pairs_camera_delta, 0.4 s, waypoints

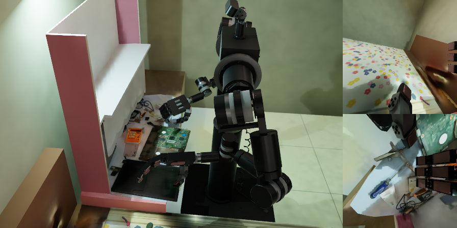R 12 46 2272, -19 98 -8, -93 -15 34, 52, tips -24 91 162, -27 144 171, -33 166 147, -30 186 120. L -8 336 1526, -53 66 52, 64 -9 76, 122, tips -34 -91 164, 70 -223 214, 66 -250 188, 62 -267 155. Camera 1361, 0 -83 -56

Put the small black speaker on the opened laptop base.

R: position x=-13 y=-9 z=+2 rotation rx=+4.9 ry=+13.5 rz=+2.3 grip=+5 thumb thumb_x=+0 thumb_y=+0 thumb_z=+0 index index_x=+3 index_y=+5 index_z=+4 middle middle_x=+3 middle_y=+5 middle_z=+4 ring ring_x=+3 ring_y=+5 ring_z=+4 | L: thumb thumb_x=+0 thumb_y=+0 thumb_z=+0 middle middle_x=+0 middle_y=+0 middle_z=+0 ring ring_x=+0 ring_y=+0 ring_z=+0
